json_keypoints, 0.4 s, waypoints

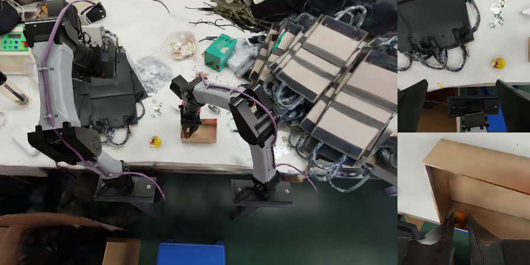R 220 36 47, -3 21 -98, 12 -97 -21, 16. L 276 303 300, 45 -2 -89, -3 -100 1, 87. Camera -198 -39 838, 47 3 -88, 4 -100 -2
{"right": {"points": [222.8, 11.4, 164.0, 217.5, 53.8, 50.4, 221.7, 18.8, 42.9]}, "left": {"points": [221.1, 304.6, 406.8, 274.3, 249.1, 300.2, 277.1, 356.1, 299.7]}}

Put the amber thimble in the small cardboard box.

{"right": {"points": [220.7, 12.5, 145.8, 215.7, 52.6, 31.9, 219.3, 23.8, 25.4]}, "left": {"points": [221.1, 304.6, 406.9, 274.3, 249.1, 300.3, 277.1, 356.1, 299.7]}}
